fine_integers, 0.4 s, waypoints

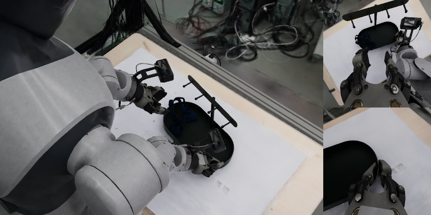R 429 -190 28, 69 -45 -57, -55 -84 0, 4. L 376 10 228, 59 -33 -73, -49 -87 0, 40. Camera -183 -491 1186, 45 41 -79, 67 -74 0
42871,-19003,2835,24592,-7375,12948,442,37553,991,22768,26716,-6988,10502,4010

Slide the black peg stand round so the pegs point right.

44391,-19698,3695,25568,-4986,13305,0,37540,963,22760,26705,-6891,10691,3980
